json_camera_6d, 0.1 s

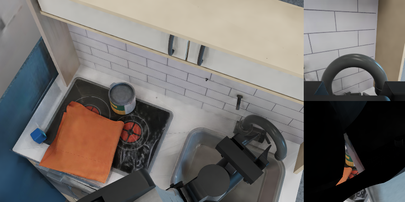R 239 92 827, 75 -60 26, 66 69 -30, 32. Camera 845, 0 -44 -90
{"arm": {"position": [0.239, 0.092, 0.827], "rotation": [-0.003, -0.397, -0.918, 0.657, 0.691, -0.301], "gripper": 0.032}}

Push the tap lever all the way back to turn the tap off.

{"arm": {"position": [0.234, 0.112, 0.830], "rotation": [0.028, -0.414, -0.910, 0.636, 0.710, -0.303], "gripper": 0.027}}
